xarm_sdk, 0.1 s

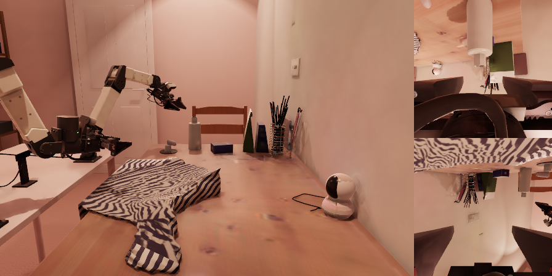R 267 8 172, 71 69 -11, -70 72 0, 87. L 388 610 215, 81 -35 -47, 40 92 1, 66. Camera 596 -908 394, -4 97 -22, 100 4 -1
right.set_servo_cartesian([266.9, 8.0, 171.6, -179.1, 84.0, -134.8])
right.set_gripper_position(841)
left.set_servo_cartesian([388.0, 610.4, 214.6, 178.6, 61.9, 155.3])
left.set_gripper_position(638)

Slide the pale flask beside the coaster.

right.set_servo_cartesian([266.8, 8.1, 171.6, -179.3, 83.9, -135.0])
right.set_gripper_position(850)
left.set_servo_cartesian([359.0, 616.3, 235.5, 180.5, 62.4, 155.9])
left.set_gripper_position(639)
